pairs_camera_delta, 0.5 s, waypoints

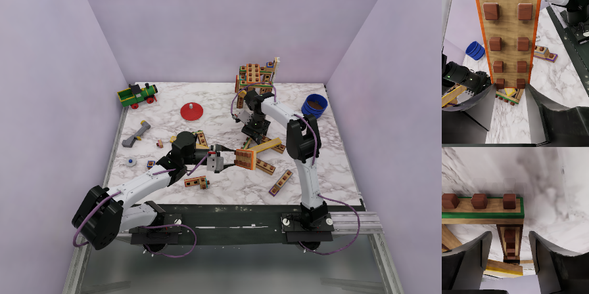R 193 -45 1071, -2 50 87, 49 -75 44, 61. L 44 39 805, 99 5 12, -5 100 2, 45. Camera 939, 2 -48 -87

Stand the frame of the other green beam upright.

R: position x=-3 y=+0 z=+10 rotation rx=+1.2 ry=-0.6 rz=+0.4 grip=-1 | L: position x=+0 y=+0 z=+0 grip=-45
